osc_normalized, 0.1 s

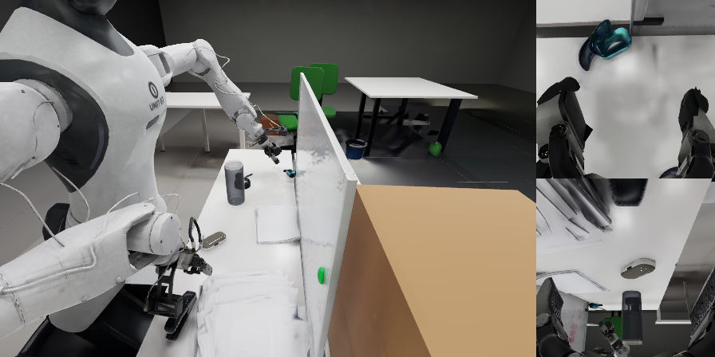R 185 -127 101, 5 40 -91, -99 12 0, 119. L 411 562 110, 62 -1 -79, 0 -100 1, 84. Camera 418 -589 646, -4 87 -49, 100 5 0

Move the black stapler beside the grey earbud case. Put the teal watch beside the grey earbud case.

[-0.005, -0.031, -0.003, -0.018, 0.004, 0.003, -0.99, 0.007, 0.007, -0.012, 0.002, -0.008, 0.002, -0.41]
